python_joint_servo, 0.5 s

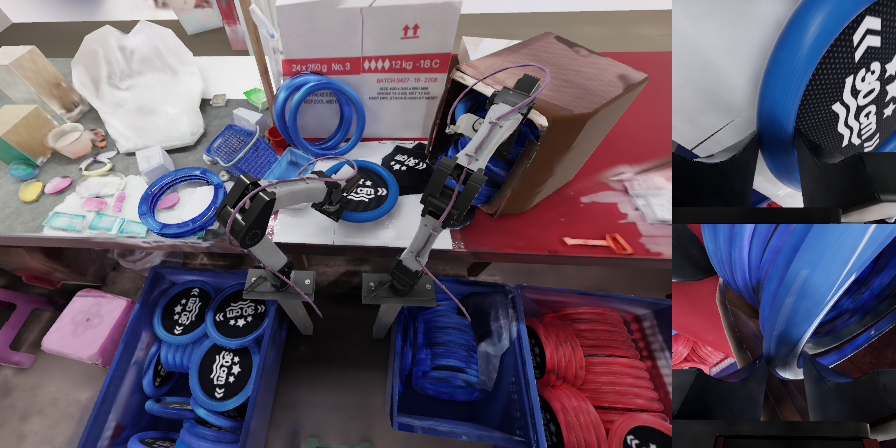R joints -36 103 113 -70 -4 -102, 340 -468 256, 42 -24 -88, 81 -34 48, 35. L joints -42 83 49 -41 -22 -102, 243 13 54, 43 11 -89, 81 -48 33, 37. Camera -299 -40 866, 52 6 -85, 5 -100 -4
right.servo_j([-0.632, 1.804, 1.965, -1.228, -0.061, -1.774])
right.gripper.move(0.035)
left.servo_j([-0.732, 1.456, 0.862, -0.707, -0.382, -1.777])
left.gripper.move(0.037)

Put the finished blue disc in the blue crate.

right.gripper.move(0.000)
left.servo_j([-0.751, 1.434, 0.899, -0.697, -0.423, -1.807])
left.gripper.move(0.000)
